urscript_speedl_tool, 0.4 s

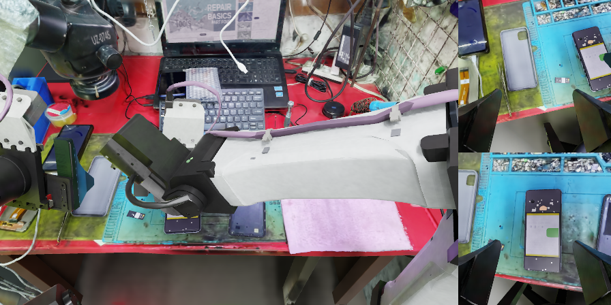R -94 441 334, -16 58 80, 99 14 9, 86. L -268 384 292, 17 51 84, 98 0 -20, 86. Camera 558, 0 75 67, 100 0 0

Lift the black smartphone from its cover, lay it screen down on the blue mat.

speedl(in_tool([0.030, 0.122, -0.066, 0.12, -0.13, -0.23]), a=5) # right
rq_move(0) # right
speedl(in_tool([0.000, 0.000, 0.000, 0.00, 0.00, 0.00]), a=5) # left
rq_move(0) # left
